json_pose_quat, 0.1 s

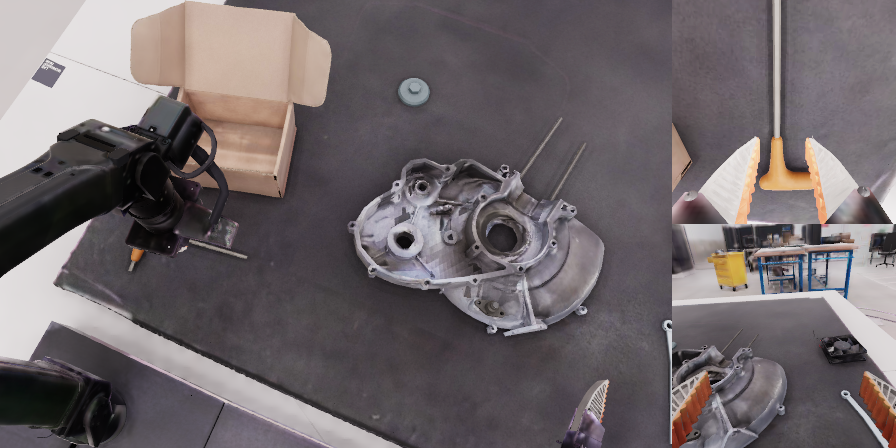R 242 -296 196, 100 -4 -8, -5 -100 -5, 90. L 260 289 65, 0 0 -100, -99 -11 0, 27. Camera 134 3 750, 31 12 -94, 37 -93 0
{"right": {"position": [0.242, -0.296, 0.196], "rotation": [0.004, -0.734, 0.035, -0.679], "gripper": 0.090}, "left": {"position": [0.260, 0.289, 0.065], "rotation": [0.002, -0.746, 0.666, 0.000], "gripper": 0.027}}

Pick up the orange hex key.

{"right": {"position": [0.242, -0.296, 0.197]}, "left": {"position": [0.266, 0.287, 0.044], "rotation": [0.002, -0.744, 0.668, 0.000], "gripper": 0.026}}
